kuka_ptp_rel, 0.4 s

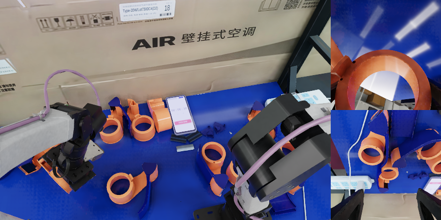R joints -82 77 70 -83 -18 96, 80 -433 207, 30 3 -95, -3 100 2, 62. L joints -29 86 49 -66 -20 18, 184 190 89, -3 40 -92, -77 -59 -24, 75. Camera -123 -21 733, 59 -13 -80, -21 -98 0

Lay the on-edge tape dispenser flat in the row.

R: GRIP(62.2)
L: PTP_REL {A1 -5.26, A2 -8.62, A3 1.32, A4 18.62, A5 12.18, A6 -4.94}
L: GRIP(34.3)
